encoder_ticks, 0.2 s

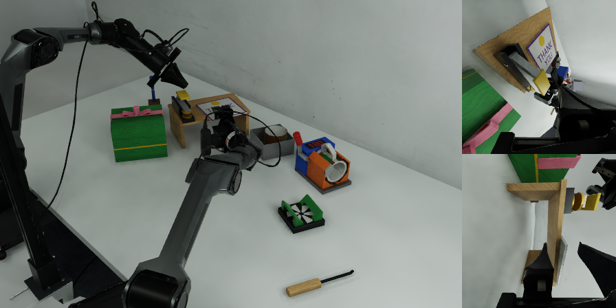R joints 23 160 -129 -64 -49 -36, 545 123 91, 38 93 0, 1 0 100, 59. L joints 7 112 -96 -52 60 -7, 492 203 196, 44 -63 -64, 35 -54 77, 0. Camera -274 -748 738, 60 59 -54, 70 -71 -1
2315,3867,580,1314,1494,1641,59,2125,3322,957,1455,2734,1964,0

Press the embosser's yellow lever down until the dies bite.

2314,3867,577,1312,1494,1644,56,2125,3322,957,1455,2734,1964,0
